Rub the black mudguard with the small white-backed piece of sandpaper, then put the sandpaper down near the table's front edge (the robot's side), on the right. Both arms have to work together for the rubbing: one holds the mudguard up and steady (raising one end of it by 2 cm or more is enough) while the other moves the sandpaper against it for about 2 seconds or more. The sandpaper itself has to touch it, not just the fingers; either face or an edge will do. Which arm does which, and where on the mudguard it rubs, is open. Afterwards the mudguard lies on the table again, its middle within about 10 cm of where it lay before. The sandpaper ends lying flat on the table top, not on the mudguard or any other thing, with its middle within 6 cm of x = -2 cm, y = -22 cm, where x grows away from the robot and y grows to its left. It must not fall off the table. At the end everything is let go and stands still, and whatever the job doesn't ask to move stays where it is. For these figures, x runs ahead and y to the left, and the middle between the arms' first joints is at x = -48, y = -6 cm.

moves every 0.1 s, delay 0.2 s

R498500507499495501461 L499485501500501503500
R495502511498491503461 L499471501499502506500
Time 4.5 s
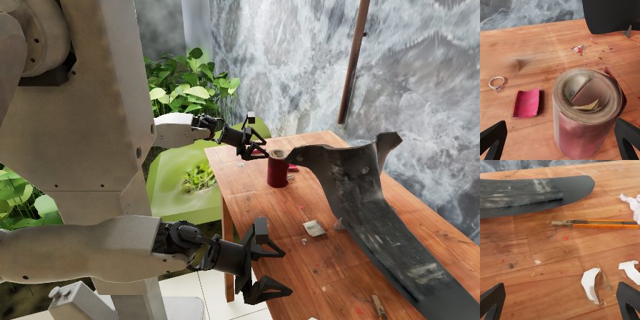C533 R525629346593537502502500400089e366616346 L524629468592539501502498400089e366616460

R495502513497489503474 L499460501499503506500
R495501513497488503494 L511460497499504506500
R494502515497487503500 L519464493499504508500
R495501512497489503500 L522469492499503506500
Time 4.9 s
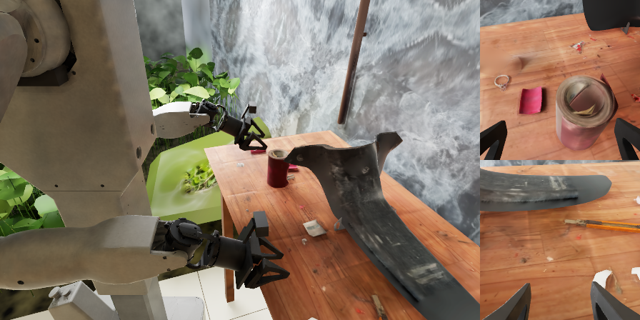C533 R523629351590541513516497401048e366615339 L522618468587549498500497400089e371618462

R495502510497490503500 L526472490499503505500e552496607
R495501512497490502500 L530476489500503507500
R495501513497489502500 L533480486500505512500e585469661
R496501513497489503500 L541477486501506516500e608460660
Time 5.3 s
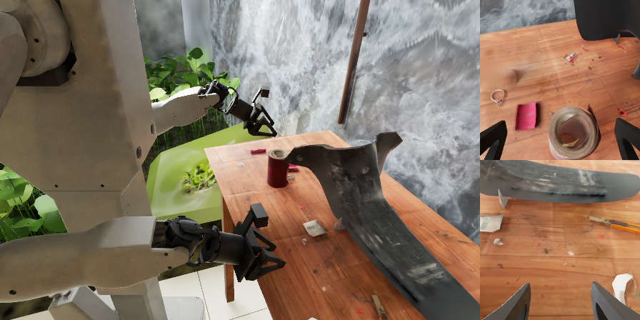C533 R521629357586545525531494405048e368614329 L529608466585553495498493400089e385621472

R496501512497489503500 L548471484501507519500e629451653
R497499512497489502500 L552468484502507522500e642442643
R496500513497489503500 L555467485503507526500e651431634
R496501513497489503500 L558466489504508526500e664386658
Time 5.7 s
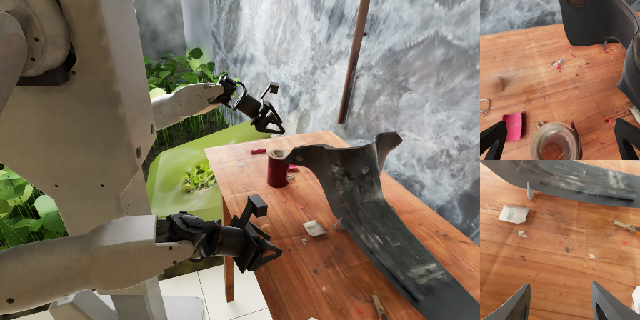C533 R519628364579549536546491412048e372613320 L537604460582556489494488401089e397619492

R498500506499493501500 L549470495506506525500e661346671
R498500506499493501500 L551469500507504528500e665323662
R495502513498490503500 L555469507508502531500e665311647
R494502518497488503500 L560468514508500534500e665304631
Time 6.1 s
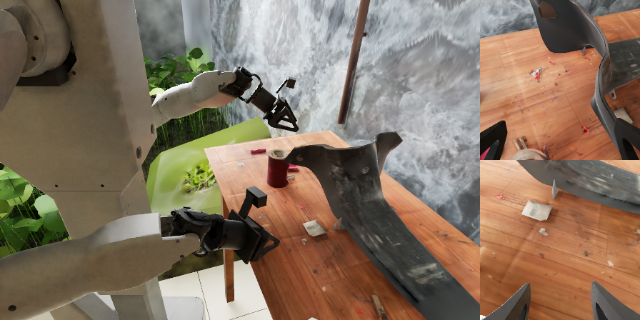C533 R518628368573552544556490418048e377612312 L545597450579558478485485402089e417612509

R498499513497489502500 L563469522508498537500e660299618
R500500505498494501500 L558474534510495536471e644302610
L553477544510492534471e629306604
R500502497 L549480553511490533484e615310598
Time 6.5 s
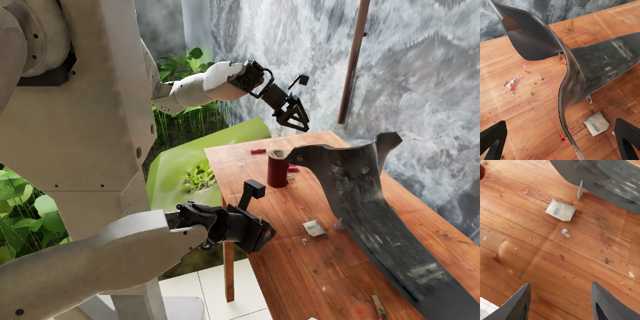C533 R516627375564556552568489428048e381611306 L550592439574560470475482405076e433603519

R499503498 L545483560512488531500e601316592
R499503499 L541485567512486529500e588322586
R499503499 L538487572512485527500e576330580
L535488576511484525500e564338575
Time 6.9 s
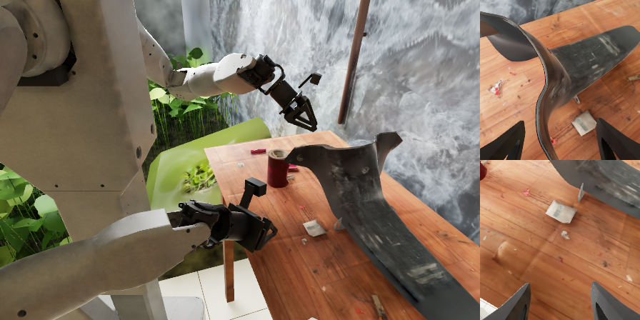C533 R517627374564556552568488428048e383611305 L554591433568565466471481406059e447593526

L533488578511483523500e554347569
L531489580510482521500e544357563
L529489579509482519500e536367557
L527489578509482516500e529378552
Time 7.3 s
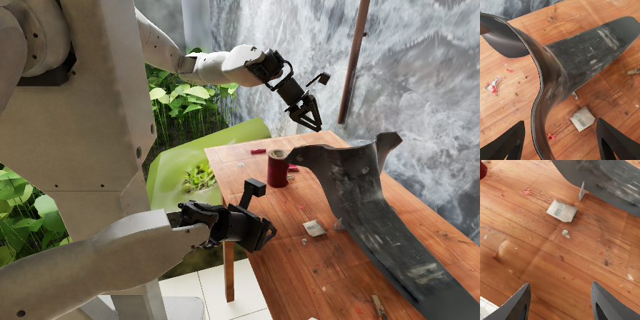C533 R516627374564556552568489428048e382611305 L556590432563570467470482406059e456580532

L525489575508482514500e522388546
L522489571507483512500e516399541
L500500500500500500500
L500500500500500500500
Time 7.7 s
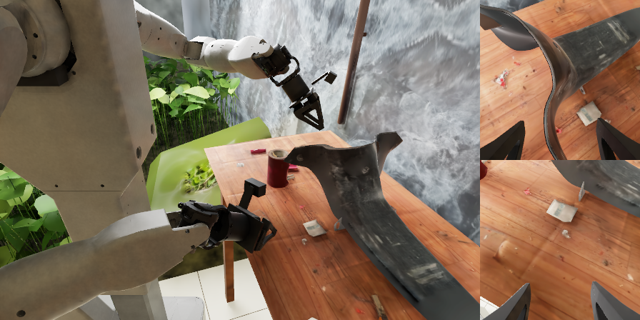C533 R516627374564556552568489428048e382611305 L558590436558576471474484405059e462569538

L498505500
L499503499
hold
Le499506497
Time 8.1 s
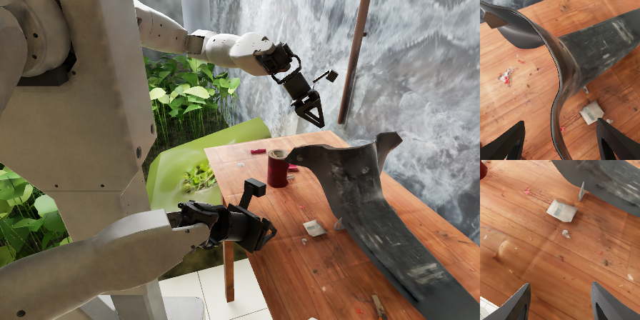C533 R516627374564556552568489428048e382611305 L558590437559576471475483405059e463565539

R496501512497493499496 L506498501497497500500
R492502523494486498500 L510499501493493500500e502495502
R490501529492481498500 L515496504491491500500e503491504
R495498523492483497500 L518490506491491499500
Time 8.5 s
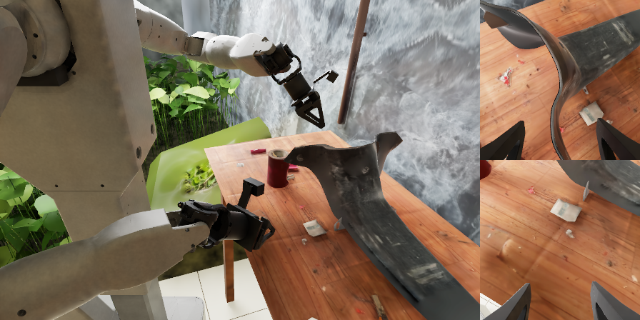C533 R513629381558558556575488435045e385610302 L559591436559575471479479404059e463566539

R497498522492483496500 L520487508491490498500
R495499524492483497500 L517490506491491499500
R493500526492482497500 L515493504491491500500e503496501
R497498524492483496500 L515495504491491500500e503495501
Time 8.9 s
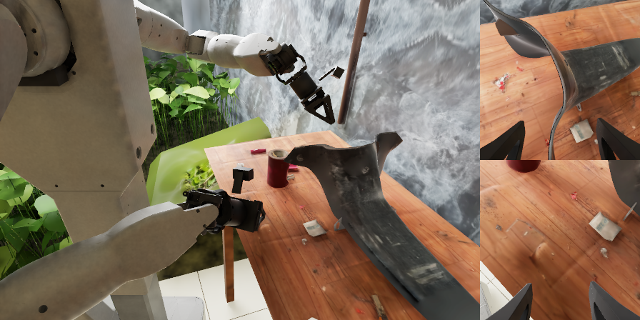C533 R508630391545563563588480458045e397608294 L566587439564571470491468406059e463565539

R498498524492483496500 L516493504491491499500
R497498525492483497500 L517490505490491499500
R497497525493483497500 L517490504490491499500
R498497525493484496500 L515493502491492500500
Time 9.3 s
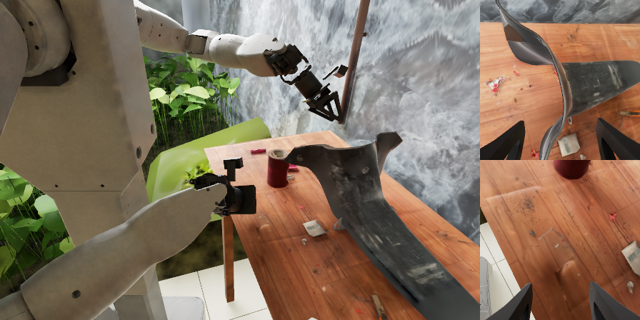C533 R504631403530569566595474484045e412607291 L571585441568567470503456410059e464565538

R499498525493484496500 L514496502491492500500
R497498527493483497500 L515496502491491500500
R499497527493483496500 L516494504490491499500
R499495529494483496500 L515493503490491500500
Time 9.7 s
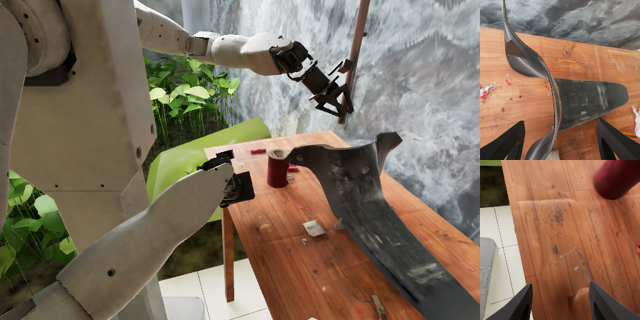C533 R500632412516576563595471511045e427606293 L577583442572563470514445418059e465567537

R499496530494483496500 L515494504491491500500
R500497530493483496500 L515495503491491500500
R500498531493483496500 L509497501494495500500
R501498533494483497500 L504499500
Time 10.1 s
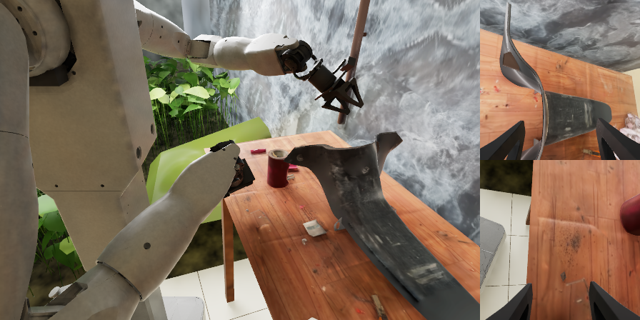C533 R496633423503582557588471537045e442606300 L583581443576559471523435428059e466569535

R503499533494483497500
R503500534494483497500 L501499501
R504499535494483496500
R504500536494483496500 L501498501
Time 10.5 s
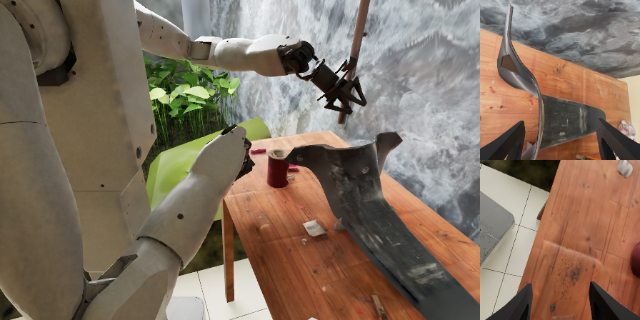C533 R495635435492587548576474560045e457606311 L584581443576559471525434429059e466570534

R505501537494483497500
R506502537493483497500
R507503538493482497500
R507503539494482497500
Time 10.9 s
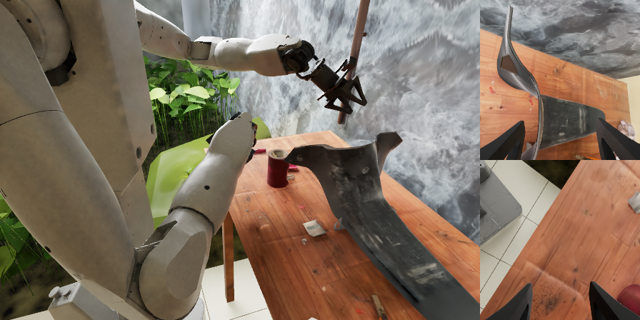C533 R495637448484592536558479579045e469604327 L584580444576558471525433430059e466570534

R508503539494483497500
R508504539493483498500e533477549
R506501526496490498500e526479530
R509499526496489498500
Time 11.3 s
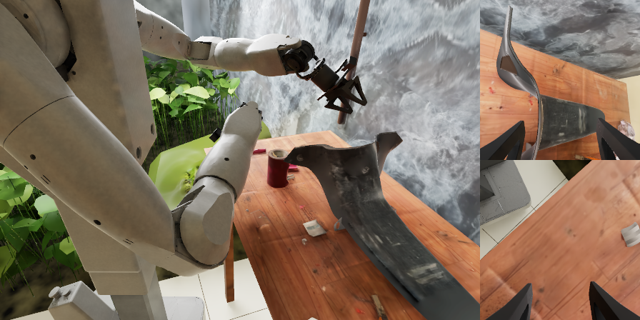C533 R496641462479595522536486592045e480599345 L584580444576558471525433430059e466570534

R511501530495485498500
R509505520495491498500
R502501527497490498500e517478534
R501502528496487499500e518473538
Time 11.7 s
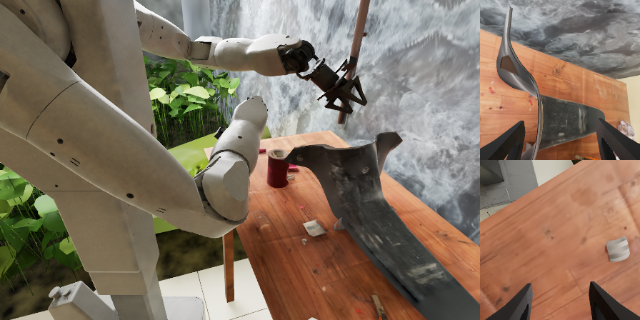C533 R500643471479597512520492598045e487592358 L584580444576558471525433430059e466570534

R510504522495489497500
R511498522497493497500
R504500519498493498500
R503503517498494499500e505486523
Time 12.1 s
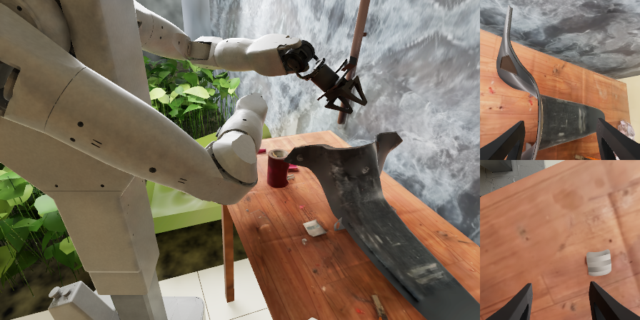C533 R501645479479598504507497600045e491586370 L584580444576558471525433430059e466570534

R502504512498496500500e505486518
R504503509
R507501508
R505503506
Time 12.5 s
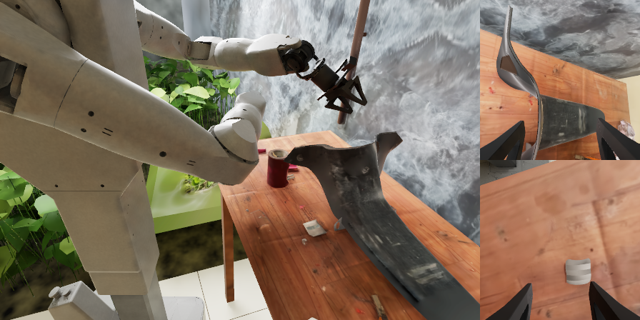C533 R500647484478598500500501600045e492582378 L584580444576558471525433430059e466570534

R503504505
R503504506
R501503506
R500501504 Le499504498
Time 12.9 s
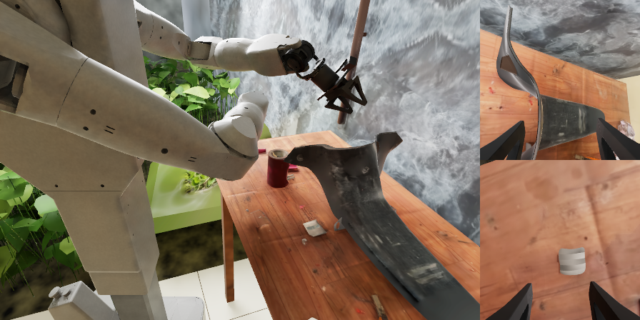C533 R503648486479598500501500600045e491581380 L584580444576558471525433430059e466570534

Le499505498
L499502498
L500502499
hold
